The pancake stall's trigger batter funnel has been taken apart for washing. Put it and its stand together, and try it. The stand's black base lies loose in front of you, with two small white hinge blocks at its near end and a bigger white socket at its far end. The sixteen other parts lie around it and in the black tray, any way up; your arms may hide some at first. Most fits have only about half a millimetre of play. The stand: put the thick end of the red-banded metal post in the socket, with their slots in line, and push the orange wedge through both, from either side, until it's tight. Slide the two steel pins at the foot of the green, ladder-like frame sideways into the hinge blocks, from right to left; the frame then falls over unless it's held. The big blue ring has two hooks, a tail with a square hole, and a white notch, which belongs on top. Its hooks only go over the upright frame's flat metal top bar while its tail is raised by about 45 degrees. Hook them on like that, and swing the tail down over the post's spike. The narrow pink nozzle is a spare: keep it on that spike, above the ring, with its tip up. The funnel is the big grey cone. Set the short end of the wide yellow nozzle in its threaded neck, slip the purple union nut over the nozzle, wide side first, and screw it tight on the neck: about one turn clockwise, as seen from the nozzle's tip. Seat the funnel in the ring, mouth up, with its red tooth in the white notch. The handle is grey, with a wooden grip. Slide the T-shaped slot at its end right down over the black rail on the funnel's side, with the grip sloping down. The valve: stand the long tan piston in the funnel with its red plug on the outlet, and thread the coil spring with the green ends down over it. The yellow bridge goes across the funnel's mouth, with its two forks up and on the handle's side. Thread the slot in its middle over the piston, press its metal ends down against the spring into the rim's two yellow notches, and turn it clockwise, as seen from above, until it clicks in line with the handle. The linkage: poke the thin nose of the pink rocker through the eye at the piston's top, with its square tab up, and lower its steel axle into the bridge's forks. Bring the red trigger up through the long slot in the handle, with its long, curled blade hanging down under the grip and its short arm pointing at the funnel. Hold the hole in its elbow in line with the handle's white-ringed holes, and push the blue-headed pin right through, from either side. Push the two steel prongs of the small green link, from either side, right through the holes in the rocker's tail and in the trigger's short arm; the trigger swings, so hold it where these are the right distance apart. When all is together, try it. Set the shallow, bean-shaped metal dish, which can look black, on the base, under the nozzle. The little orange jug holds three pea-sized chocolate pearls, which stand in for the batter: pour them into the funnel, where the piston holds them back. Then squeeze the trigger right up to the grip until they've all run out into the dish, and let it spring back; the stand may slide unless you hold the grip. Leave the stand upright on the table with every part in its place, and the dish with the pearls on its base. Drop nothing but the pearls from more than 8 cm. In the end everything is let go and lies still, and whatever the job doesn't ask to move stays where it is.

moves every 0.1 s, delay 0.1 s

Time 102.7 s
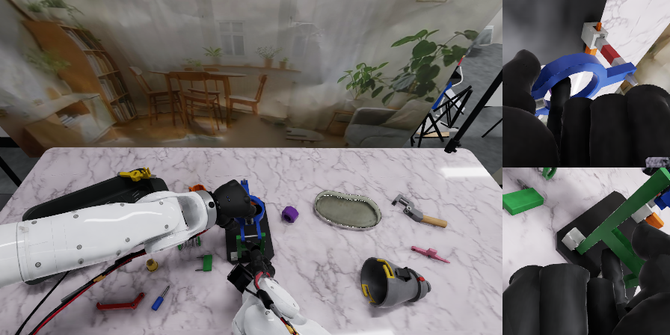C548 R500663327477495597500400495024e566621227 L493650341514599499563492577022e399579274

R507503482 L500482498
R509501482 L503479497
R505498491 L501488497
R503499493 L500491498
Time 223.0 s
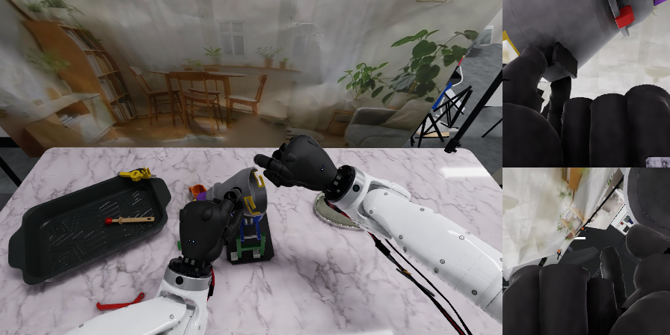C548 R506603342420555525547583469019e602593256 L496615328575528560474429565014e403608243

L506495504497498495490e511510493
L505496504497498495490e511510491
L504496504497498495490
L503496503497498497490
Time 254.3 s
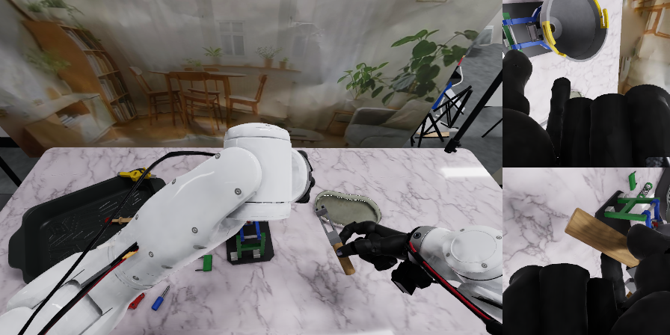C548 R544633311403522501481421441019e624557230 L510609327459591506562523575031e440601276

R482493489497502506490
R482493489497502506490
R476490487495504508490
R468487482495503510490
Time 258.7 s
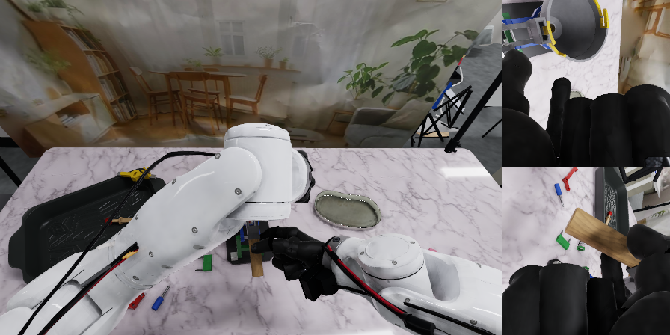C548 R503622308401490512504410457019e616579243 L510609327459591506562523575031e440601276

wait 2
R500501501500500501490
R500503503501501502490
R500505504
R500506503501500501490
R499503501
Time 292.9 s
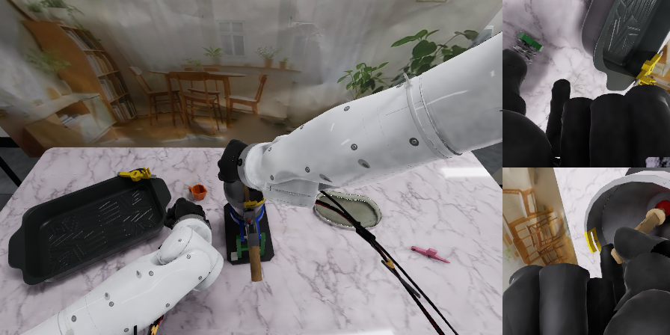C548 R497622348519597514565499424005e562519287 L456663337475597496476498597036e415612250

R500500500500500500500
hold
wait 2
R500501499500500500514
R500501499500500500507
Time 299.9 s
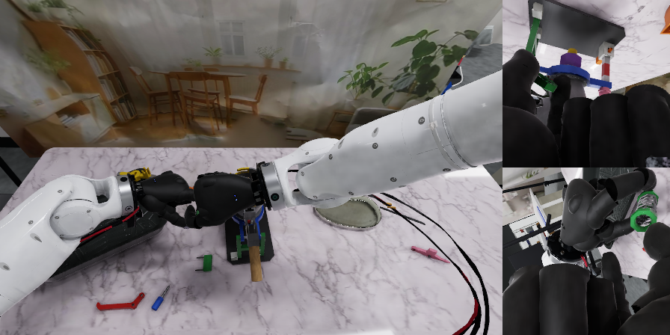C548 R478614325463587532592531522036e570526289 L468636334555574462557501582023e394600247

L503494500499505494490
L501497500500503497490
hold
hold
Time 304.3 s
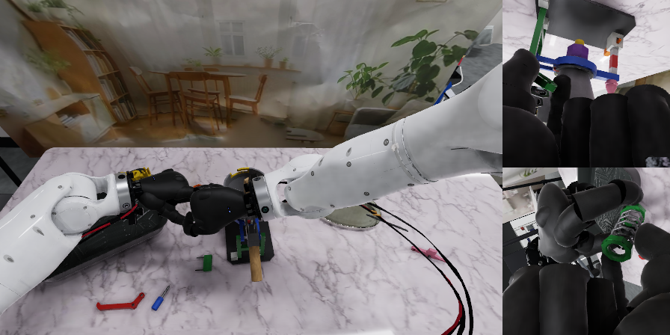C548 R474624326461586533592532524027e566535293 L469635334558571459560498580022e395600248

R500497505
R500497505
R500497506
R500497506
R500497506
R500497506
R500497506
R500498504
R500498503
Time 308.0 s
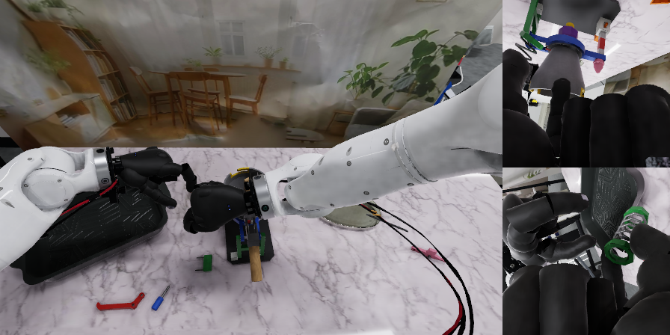C548 R474623328461585534591533523023e567533292 L462622339558570459560497580033e391593252

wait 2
R505479493497506499490
R509458486494512498490
R510448481493513499490
R509449479493512498490
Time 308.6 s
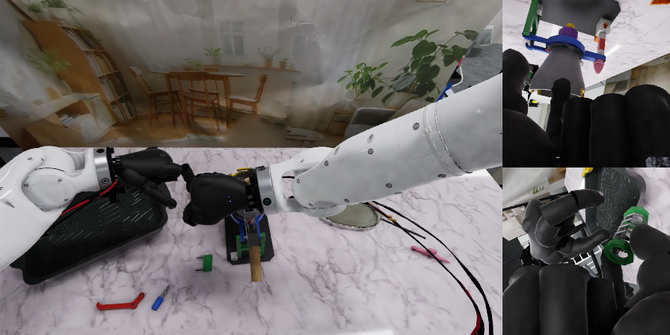C548 R477610325467588533594533507023e573524287 L462622339558570459560497580034e391593252

R510458483493513498490
R510465486493514498490e525477474
R512479491492514497490e522486480
R511484495492514498490
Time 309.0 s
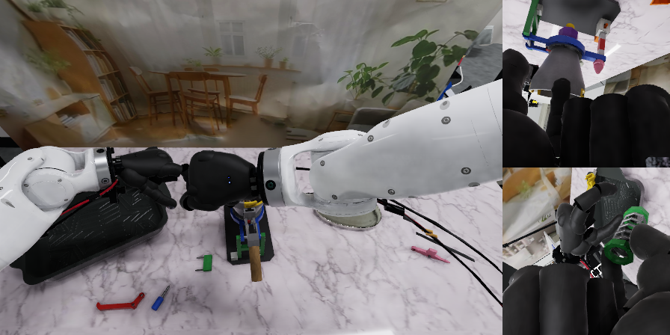C548 R482596320477593529594528483023e581512277 L462622339558570459560497580034e391593252

R512492500492515498490
R513497504491515498490
R513502510491515497490
R513505515492516497490
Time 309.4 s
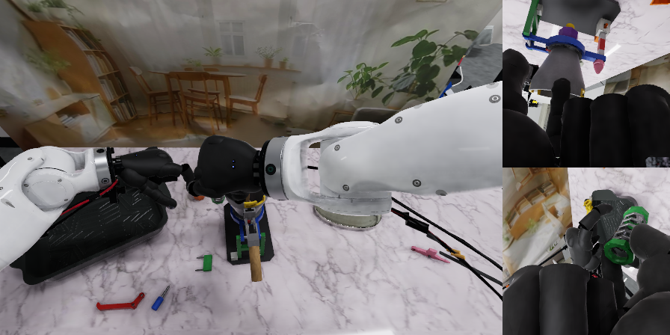C548 R488595323486597520588521458023e585510273 L462622339558570459560497580034e391593252

R512507521492516497490
R512509525492515497490
R512510528493514497490
R511509528494513498490
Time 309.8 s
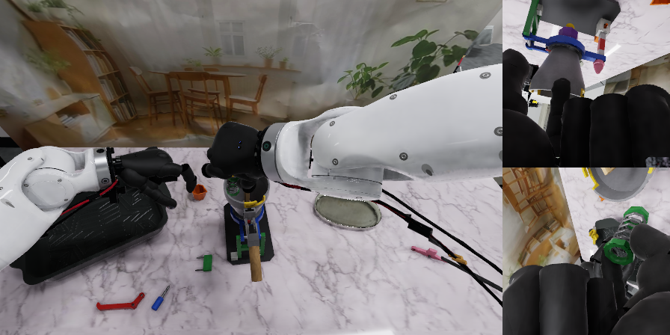C548 R493598332493599511577512437023e584511275 L462622339558570459560497580034e391593252

R508507524495510498490e497510509
R506506519496507498490e498509508
R504505515497506499490
R504504513498505499490
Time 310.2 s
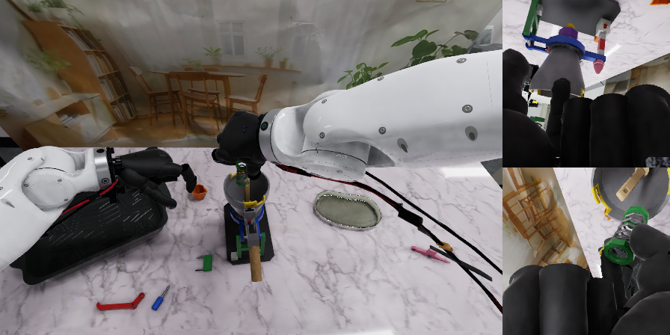C548 R496600341496600506569507428023e582513277 L462622339558570459560497580034e391593252

R503504509498504499490
R502504508498503499490
R502504507498503499490
R502503506498503499490
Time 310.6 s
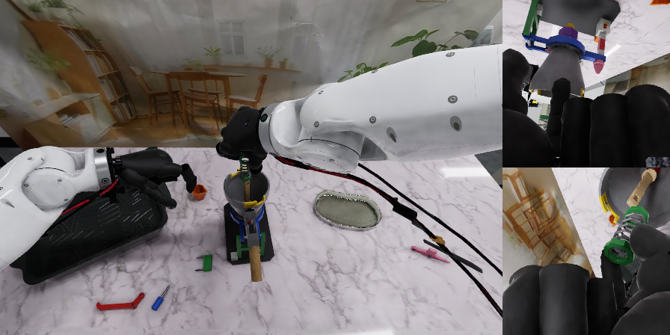C548 R497601344497600503565504424023e581514279 L462622339558570459560497580034e391593252

R502503506
R501503506499502499490
R501503504
R500502501
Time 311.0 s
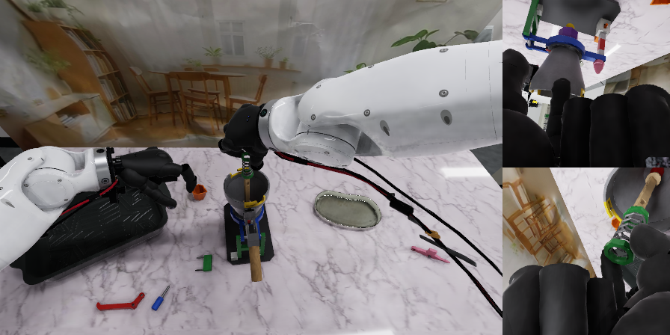C548 R498602346498600501563502422023e580515279 L462622339558570459560497580034e391593252

hold
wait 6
R500503501
R499506501
R499505501
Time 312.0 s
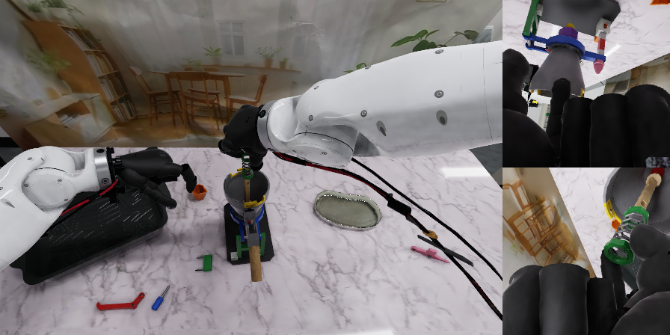C548 R498603347498600501563502422022e579515280 L462622339558570459560497580034e391593252

R500505501
R500506501
R500506500
R500506500
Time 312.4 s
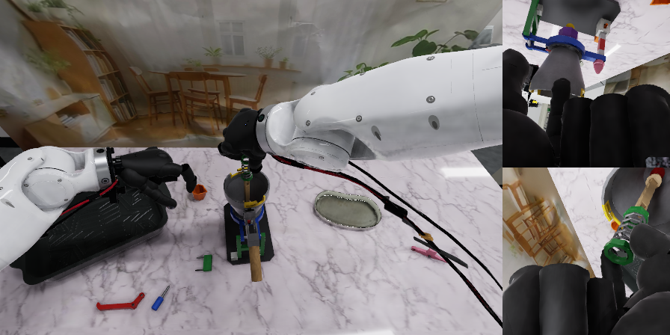C548 R497605347498600501563502422022e579516281 L462622339558570459560497580034e391593252

R500506501
R500505500
R500506500
R500507500
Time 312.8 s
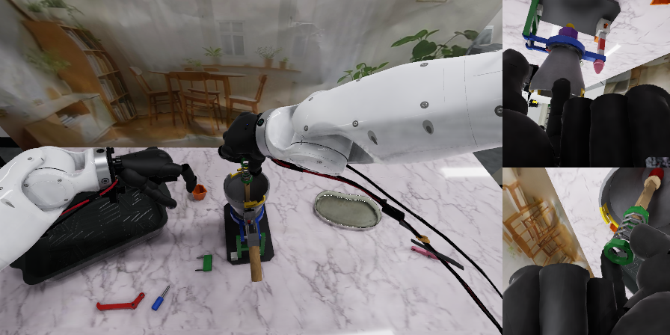C548 R497607347498600502563502422022e578517282 L462622339558570459560497580034e391593252

R501506500
R501505500
R500506500
R500505500
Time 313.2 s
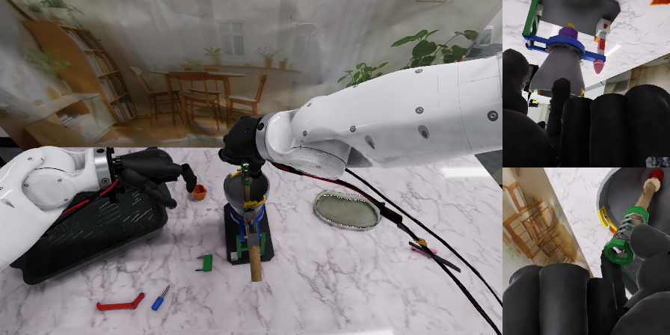C548 R497609347498600501563502422022e578518283 L462622339558570459560497580034e391593252

R501503500
hold
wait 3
R500507500
R500513500500500499490
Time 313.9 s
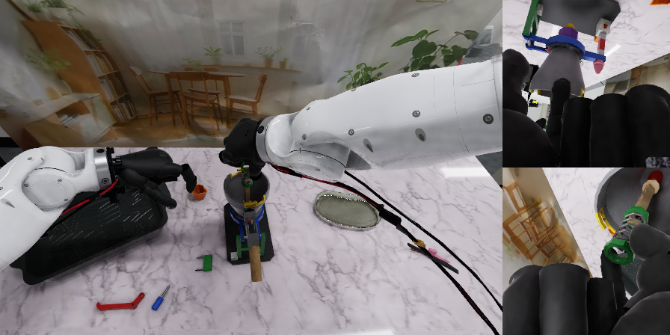C548 R497611347498600502563503422022e577519283 L462622339558570459560497580034e391593252

R500518499
R500517499
R500517500
R500517500
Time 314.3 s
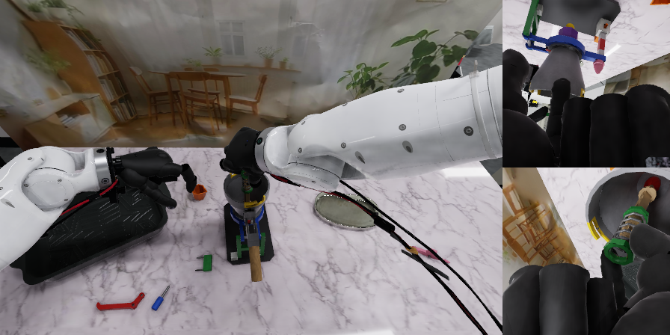C548 R497617347499600502563502422022e576522285 L462622339558570459560497580034e391593252

R500511500
R500510500
R500509501
R500511499
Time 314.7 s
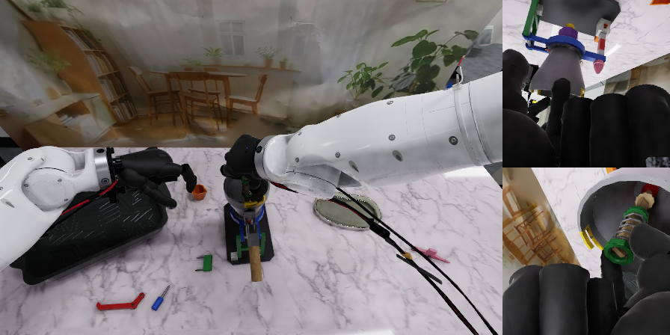C548 R497622347499600501563502422022e575525287 L462622339558570459560497580034e391593252

R500506500
R500505500
R500506500
R500508500
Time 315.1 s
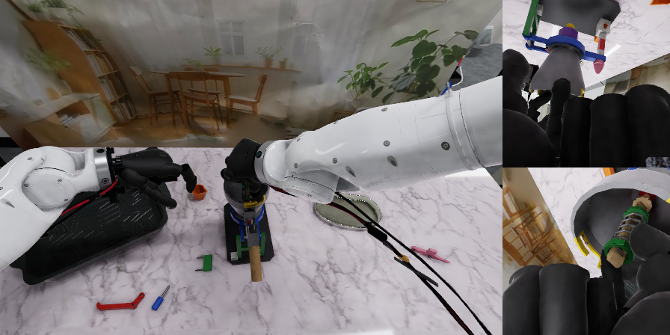C548 R497624347499600502563502422022e575527288 L462622339558570459560497580034e391593252

R500508500
R500506500e502507502
R500504500e503506501
hold
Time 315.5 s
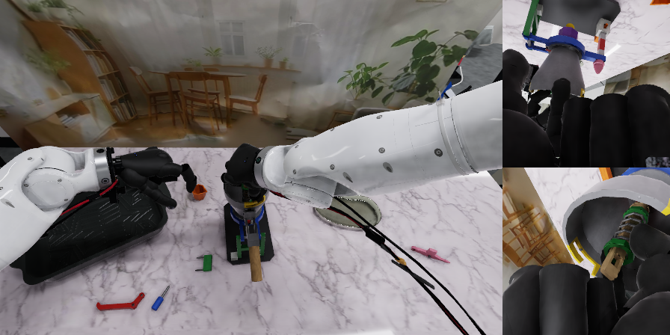C548 R497627347500600501563501422022e574528289 L462622339558570459560497580034e391593252

hold
hold
R500499501500500500514
R500499500500500500510
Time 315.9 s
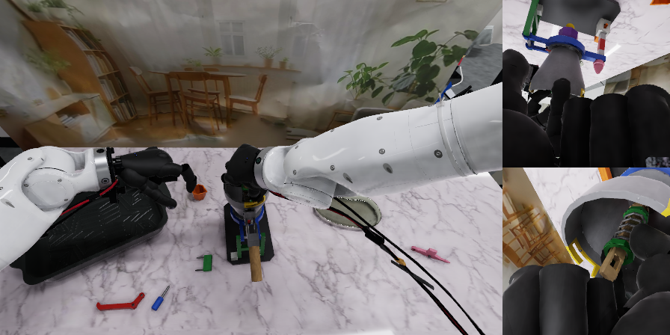C548 R497627347499600501563501422022e575529289 L462622339558570459560497580034e391593252

R500499500500500500505
hold
hold
hold
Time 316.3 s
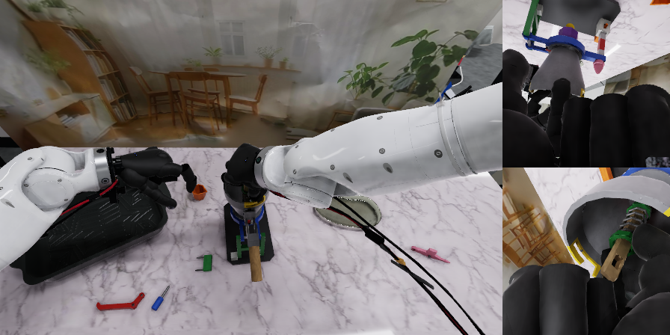C548 R497627347499600502563502422025e575529289 L462622339558570459560497580034e391593252

R501500500499500500508
R502499501499500500508
R503499503500500500505
R503499503
R500487500
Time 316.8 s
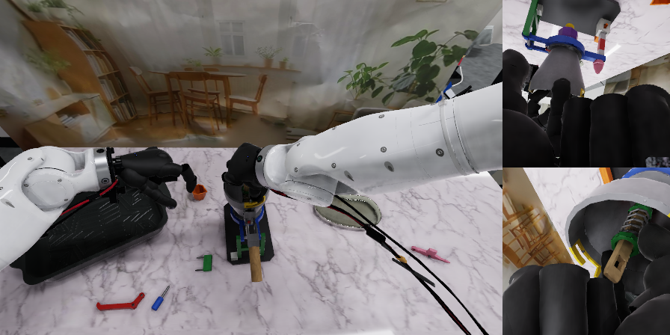C548 R498627348499600501563501422031e575528288 L462622339558570459560497580034e391593252

R496476496
R492469494
R492469493
R495481496
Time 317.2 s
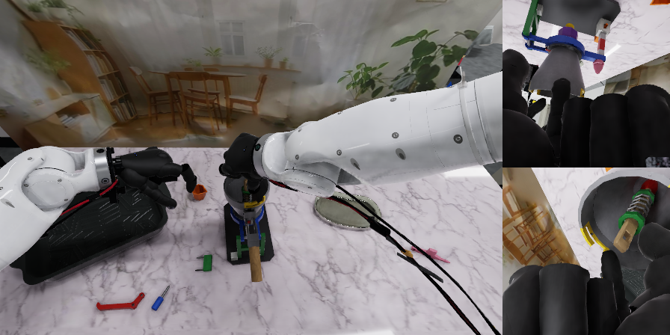C548 R496616346500600501563501422031e576524286 L462622339558570459560497580034e391593252

R497494498
R500501498
R500501498
R500501498
R500501498
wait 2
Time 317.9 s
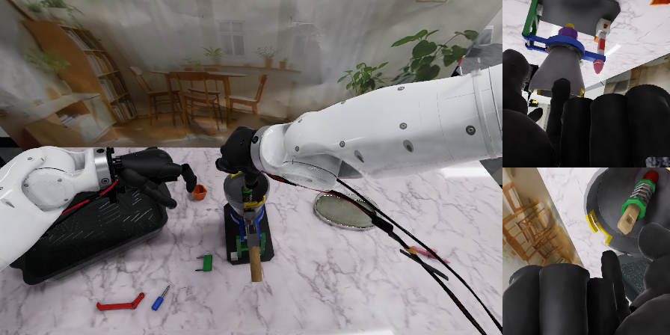C548 R496614346499600501563501422031e577522285 L462622339558570459560497580034e391593252

hold
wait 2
L494504513501498503506
L488508526502496507506
L486508531503495508500
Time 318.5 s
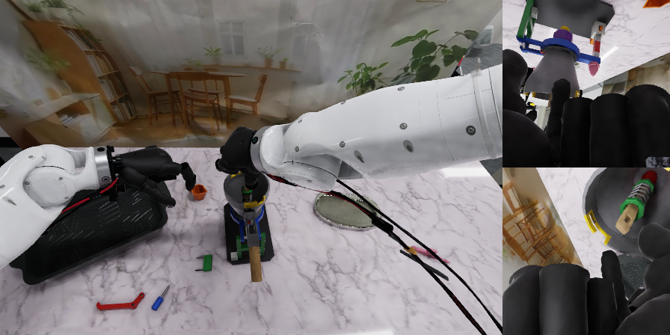C548 R496614346499600501563501422031e577522285 L459624343555574461558499581038e392592255

L486507532503495507500
L486507532503495507500
L486506532503495507500
L486507531504495508500e506490518
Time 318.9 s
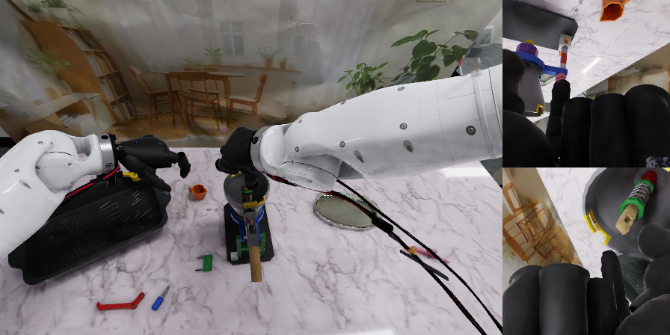C548 R496614346499600501563501422031e577522285 L453628356548582468552502585038e396591262

L484508531504495508500e506489517
L484509528503495508500
L484509528503495509500
L483510528504494510500
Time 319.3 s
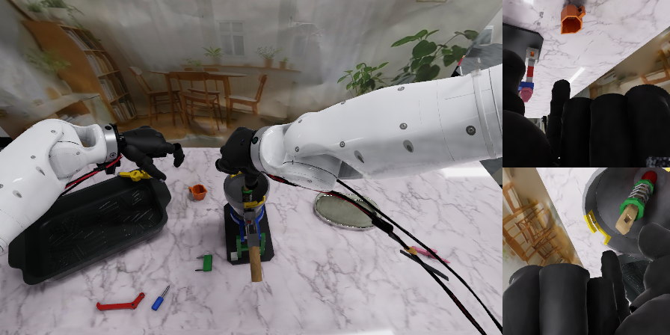C548 R496614346499600501563501422031e577522285 L446632368539589476546504589038e399588268

L484508526504494508500
L483510524504494509500
L480511525504494511500
L484509519503495509500
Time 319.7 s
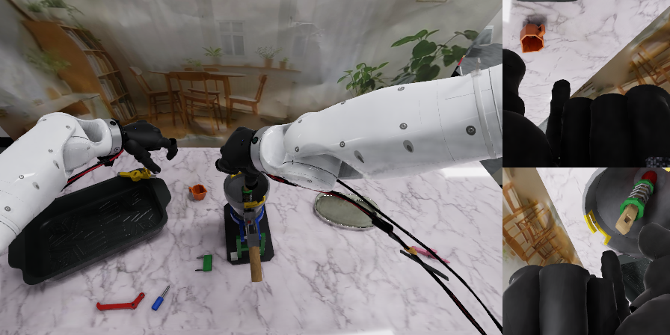C548 R496614346499600501563501422031e577522285 L438636378527595485537505593038e403587272

L483510517504494509500
L478513518506493512500
L485510512503495508500
L485510509503495508500
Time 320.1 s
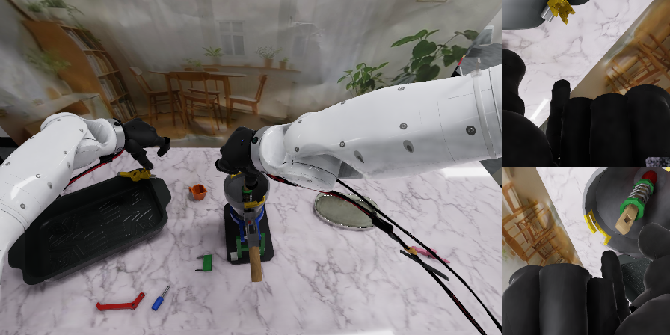C548 R496614346499600501563501422031e577522285 L430640385514599492528504596038e405586274

L479512511505493512500
L486510506503496508500
L488511500502496507500
L484511500504495509500
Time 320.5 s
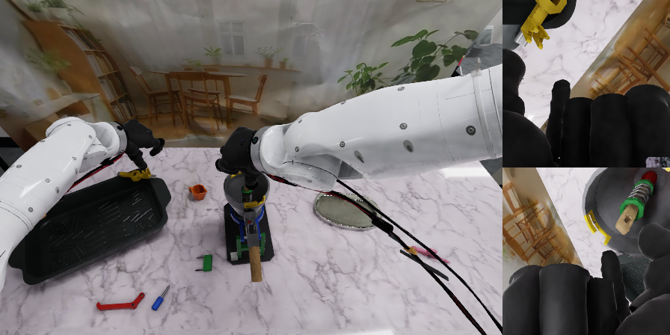C548 R496614346499600501563501422031e577522285 L423643388502600498520501598038e405586274

L485512499503496509500
L493508498501498505500
L494506499501498504500
L492506499502497505500
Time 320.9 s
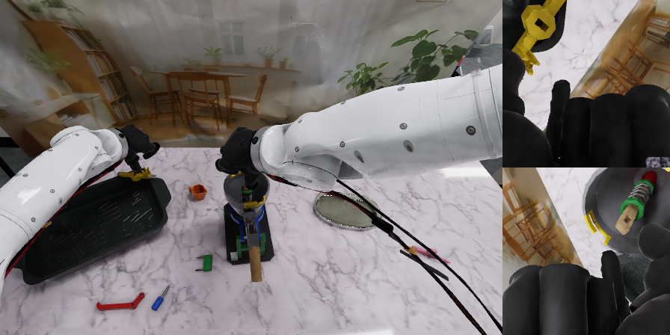C548 R496614346499600501563501422031e577522285 L418646388492600502515499599038e404588273

L492507498502497505500
L494506498501498504500
L495505498501499503500
L494504499501499503500
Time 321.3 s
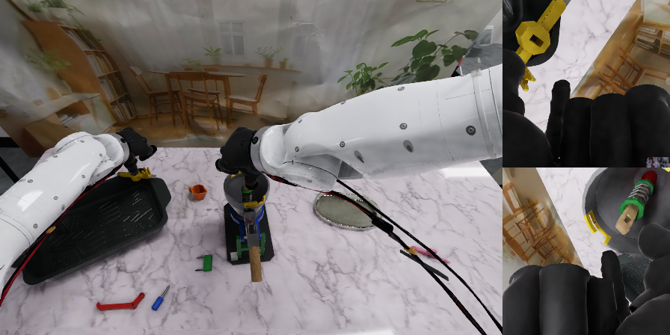C548 R496614346499600501563501422031e577522285 L415648388486599504512498599038e404589272

L494505499501498504500
L495504499501498503500
L499503498
L501502499
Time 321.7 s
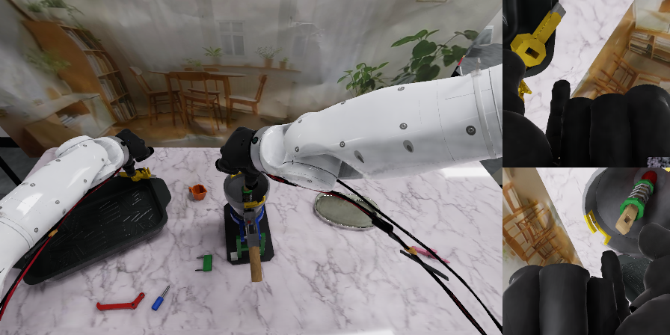C548 R496614346499600501563501422031e577522285 L413649387483598505510497600038e404589271

hold
hold
L497509500501501499500
L494516500503501498500
L492519499
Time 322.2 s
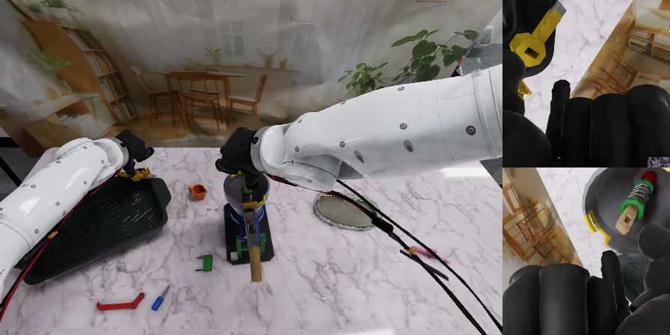C548 R496614346499600501563501422031e577522285 L412652388484598507510494599038e404590271

L495516499501500499500
L497511500
L496509500501500499500
L497508500
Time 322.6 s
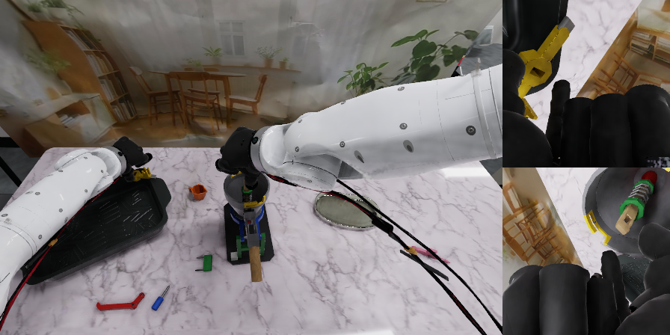C548 R496614346499600501563501422031e577522285 L410657388485599509510493599038e405591271

L497508500
L498507500
L500506500500501500496
L502504500
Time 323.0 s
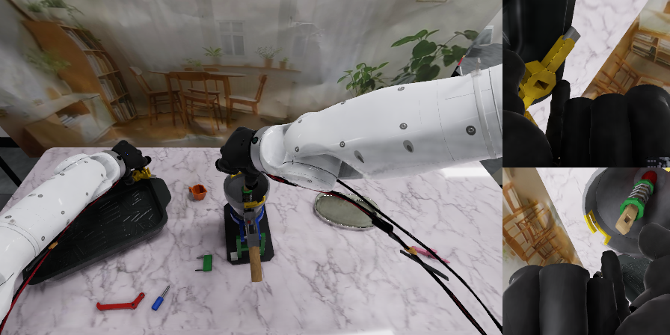C548 R496614346499600501563501422031e577522285 L409659388485599509511493599038e406591272

L502503500
hold
hold
hold
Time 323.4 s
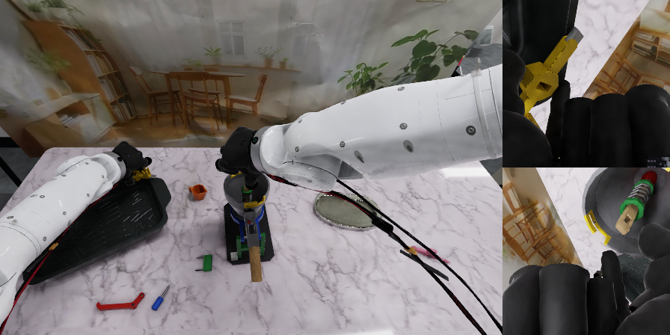C548 R496614346499600501563501422031e577522285 L409660388486599509511492599038e407591272

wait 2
L502501500501500500494
L503502500501500500494
L504502500500500500481
L503501500500500500483
L501501500500500500490
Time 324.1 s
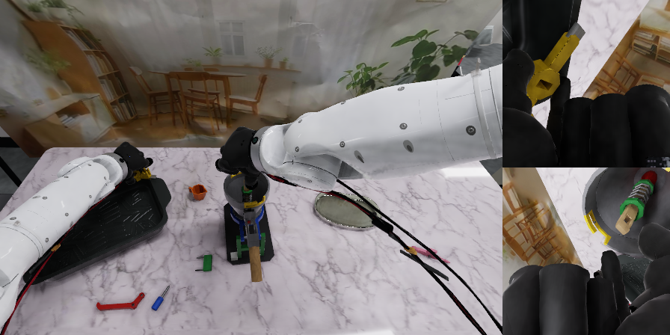C548 R496614346499600501563501422031e577522285 L410661388486598510511491599028e407592272

L500500500500500500490
L500500499499500500490
hold
hold
hold
